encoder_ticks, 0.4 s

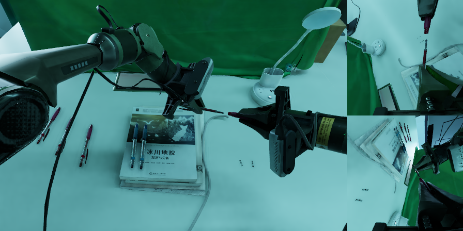R joints 8 80 -34 -77 -41 -31, 321 -111 185, 58 71 -40, 33 24 91, 10. L joints -29 117 -98 -36 59 114, 385 -18 145, 5 -64 -77, -82 42 -40, 8. Camera 5 53 518, 68 -2 -73, 2 -100 4
2142,2954,1657,1172,1585,1692,10,1715,3376,936,1633,2715,3346,8

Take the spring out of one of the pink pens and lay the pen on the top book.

2135,2941,1663,1151,1578,1714,0,1715,3376,936,1633,2715,3346,0
